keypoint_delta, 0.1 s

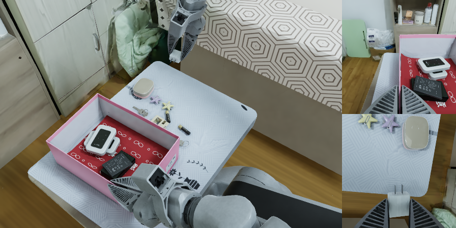R 25 706 830, -19 98 10, -86 -21 46, 35. L -128 686 338, -72 52 46, 54 0 84, 4. Camera 787, 0 78 63, 100 0 0

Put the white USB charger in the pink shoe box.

R497485489470492517530507485 L500500500497500496502500504
